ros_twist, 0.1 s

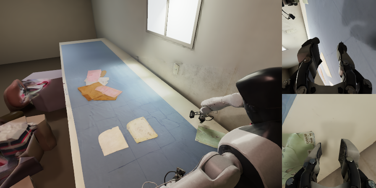R 555 -319 40, 19 -18 -96, 67 -69 26, 36. L 218 199 58, 49 -74 -46, -25 39 -89, 33. Camera -166 680 1077, 76 -35 -55, -42 -91 0

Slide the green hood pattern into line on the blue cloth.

right_twist: {linear: {x: 0.001, y: -0.006, z: -0.005}, angular: {x: 0.00, y: 0.00, z: 0.00}}
right_gripper: {position: 0.036}
left_twist: {linear: {x: -0.023, y: 0.000, z: 0.001}, angular: {x: 0.01, y: 0.02, z: -0.03}}
left_gripper: {position: 0.034}
